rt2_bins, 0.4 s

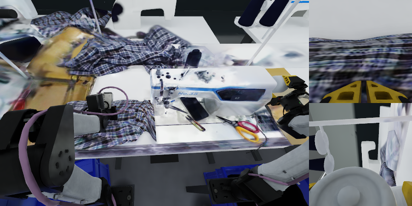R 396 -529 169, 99 9 7, 7 4 -100, 94. L 382 277 21, 71 -1 -71, -1 -100 0, 5. Camera 20 83 596, 56 -5 -82, -6 -100 3

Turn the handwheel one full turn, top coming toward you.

0 109 132 127 133 190 131 0 128 128 128 128 128 128 242
